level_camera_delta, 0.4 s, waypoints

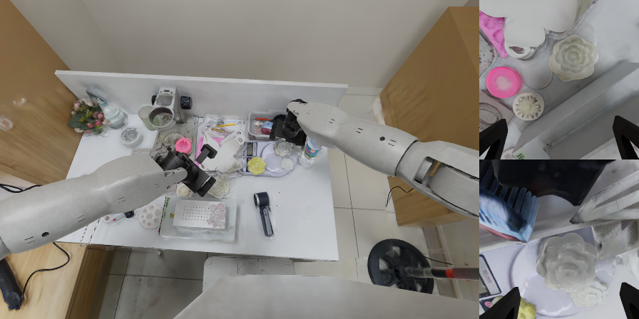R 185 825 437, 2 100 8, 96 1 -26, 84. L -132 751 255, 15 97 18, 76 0 -64, 89. Base. Head 0 66. Camera 935, 0 92 40, 100 -1 0

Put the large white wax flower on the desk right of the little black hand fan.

R500511492499500499501 L500499501500500500500 B500500500
